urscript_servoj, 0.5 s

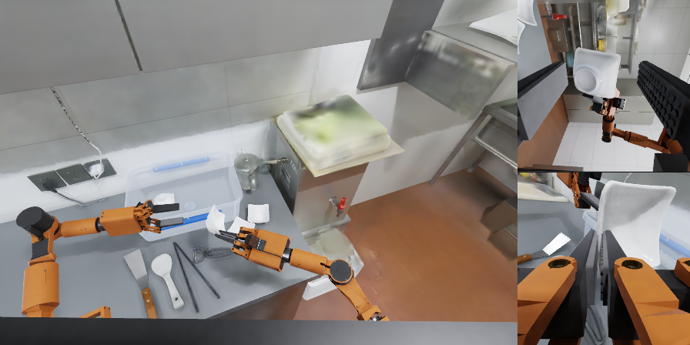R joints 107 -88 -117 -79 78 43 -86, 402 108 220, 38 90 -20, 91 -34 24, 3. L joints -100 -91 65 -89 -83 104 -8, 452 233 250, 22 -97 -6, 1 -6 100, 60. Torso joints 36. Base. Camera 53 -3 846, 69 1 -73, 1 -100 0
servoj([1.8593, -1.5439, -2.0418, -1.3863, 1.3616, 0.7524, -1.5071]) # right
rq_move(246) # right
servoj([-1.7537, -1.5824, 1.1267, -1.5605, -1.4512, 1.8089, -0.1319]) # left
rq_move(43) # left
set_torso([0.036])
set_base([0.000, 0.000, 0.0000])

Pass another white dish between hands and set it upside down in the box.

servoj([1.8113, -1.6700, -1.9894, -1.2356, 1.6514, 0.6635, -1.6837]) # right
rq_move(255) # right
servoj([-1.7472, -1.6700, 1.1601, -1.5481, -1.4316, 1.7685, -0.1000]) # left
rq_move(38) # left
set_base([0.000, 0.000, 0.0002])
